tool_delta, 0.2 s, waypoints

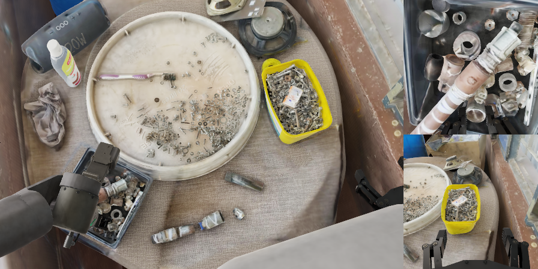R 302 693 179, -27 31 91, 96 0 29, 72. L -226 875 120, -15 99 4, 95 15 -27, 25. Camera 915, 0 94 33, 100 0 0

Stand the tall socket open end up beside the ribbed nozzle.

R500500500500500500500 L500498487500500500475
